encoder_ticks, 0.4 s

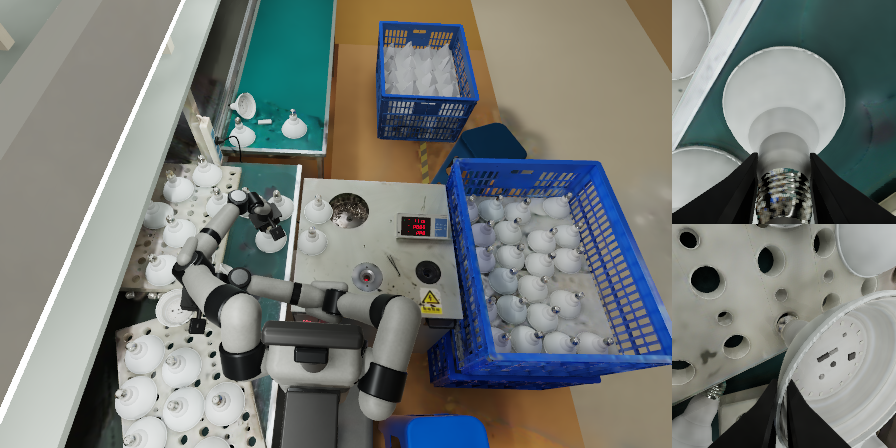R joints -15 -29 -79 -77 -66 -13 -77, 180 400 203, -10 44 -89, -12 88 45, 5. L joints -48 38 -46 -71 -38 -35 -73, 510 224 149, -1 0 -100, -60 80 1, 31. Camera -165 -33 1354, 51 1 -86, 5 -100 2
1872,1723,1152,1173,1293,1905,1174,5,1506,2481,1521,1243,1618,1645,1212,31

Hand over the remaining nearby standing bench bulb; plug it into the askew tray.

1879,1720,1145,1206,1283,1898,1206,0,1508,2487,1518,1237,1618,1646,1223,20
